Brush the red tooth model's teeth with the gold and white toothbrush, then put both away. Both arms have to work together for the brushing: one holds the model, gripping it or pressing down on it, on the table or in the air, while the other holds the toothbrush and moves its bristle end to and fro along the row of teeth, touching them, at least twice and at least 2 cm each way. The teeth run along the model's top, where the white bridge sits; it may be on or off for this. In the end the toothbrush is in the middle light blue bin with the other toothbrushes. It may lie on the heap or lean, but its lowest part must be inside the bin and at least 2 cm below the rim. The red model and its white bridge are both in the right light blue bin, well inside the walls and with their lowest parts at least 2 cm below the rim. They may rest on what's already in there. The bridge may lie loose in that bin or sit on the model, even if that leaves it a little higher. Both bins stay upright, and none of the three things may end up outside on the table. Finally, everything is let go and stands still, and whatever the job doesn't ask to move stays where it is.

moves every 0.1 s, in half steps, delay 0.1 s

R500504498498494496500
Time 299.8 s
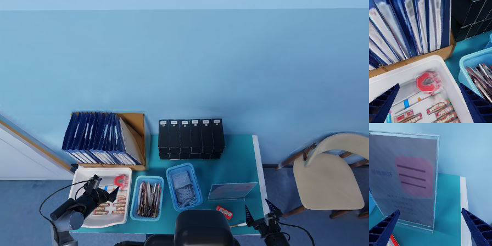C561 R583784299475528593596496527104e598721179 L401786324532559574592499461103e399755212

R502508494494488492500
R507518488489476483487
R509526482485466477487
R511534477479458471480
R513540475476452467487
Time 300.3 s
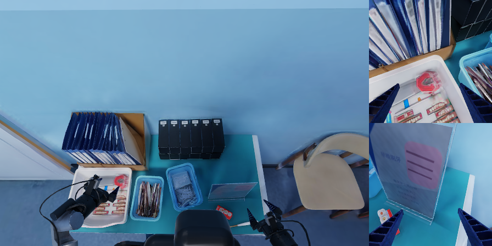C561 R584788296462540583588487547089e608712188 L401786324532559574592499461103e399755212

R513540475476450467480
R515540473478450467486
R515542473478448467482
R515546473476448465488
R516550471476448465484
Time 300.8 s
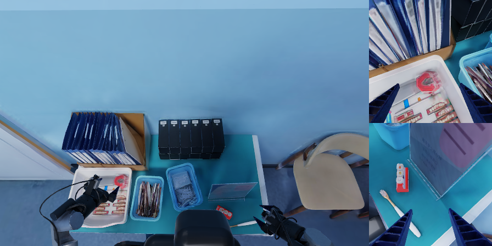C561 R587799289447569549551479584059e622695214 L401786324532559574592499461103e399755212

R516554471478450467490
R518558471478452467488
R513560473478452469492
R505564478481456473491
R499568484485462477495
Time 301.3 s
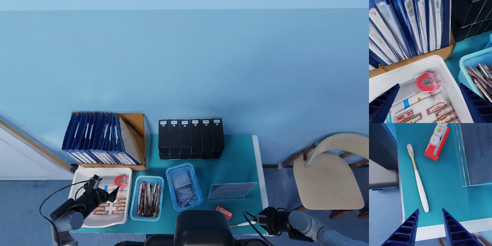C561 R591814281459590510504491599039e625692238 L401786324532559574592499461103e399755212

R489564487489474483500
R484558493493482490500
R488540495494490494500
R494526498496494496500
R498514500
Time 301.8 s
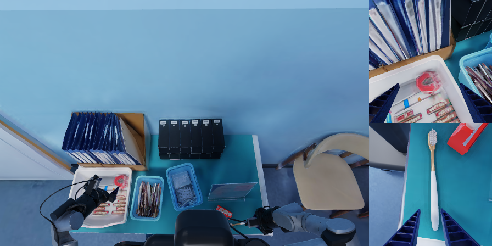C561 R588828279469595495484500599035e625701253 L401786324532559574592499461103e399755212

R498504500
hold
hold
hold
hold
